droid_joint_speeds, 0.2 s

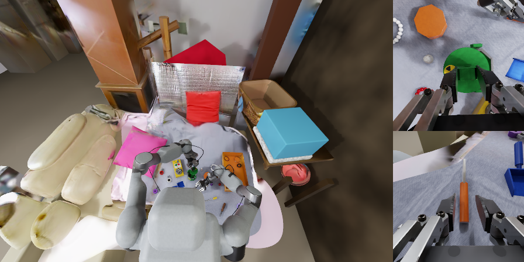R joints -14 58 -50 59 27 26 -73, 355 -23 41, -41 71 -57, 85 52 3, 31. L joints -20 -78 76 -56 -21 1 69, 523 -18 118, -16 -20 -97, -80 60 1, 26. Camera -60 -49 1330, 65 2 -76, 5 -100 2

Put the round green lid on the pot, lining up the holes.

[0.00, 0.00, 0.00, 0.00, 0.00, 0.00, 0.00, 0.69, 0.01, 0.01, 0.00, -0.03, 0.00, 0.01, -0.01, 1.00]
